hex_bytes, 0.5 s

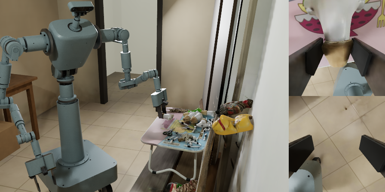R -569 1058 1368, 24 94 -25, -77 2 -64, 88. L 128 807 1818, 18 98 -10, -53 1 -85, 49. Base. Camera 855, 0 34 94, 100 0 0

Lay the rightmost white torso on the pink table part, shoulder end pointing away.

8008008008008008000137A17F17F57DB81E848EFC801800804
